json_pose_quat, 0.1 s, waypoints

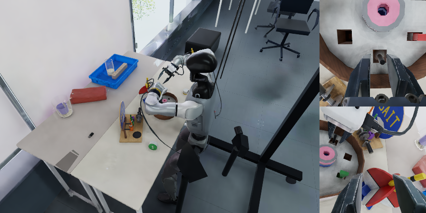R 269 -140 185, 36 78 -50, 86 -7 51, 35. L 229 -21 88, -9 -29 -95, -97 22 2, 18. Camera -102 813 966, 26 -66 -70, -93 -38 1
{"right": {"position": [0.269, -0.140, 0.185], "rotation": [0.126, -0.549, -0.671, -0.482], "gripper": 0.035}, "left": {"position": [0.229, -0.021, 0.088], "rotation": [0.128, 0.617, -0.771, 0.089], "gripper": 0.018}}

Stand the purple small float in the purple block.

{"right": {"position": [0.269, -0.140, 0.184], "rotation": [0.125, -0.545, -0.674, -0.483], "gripper": 0.036}, "left": {"position": [0.228, -0.021, 0.087]}}
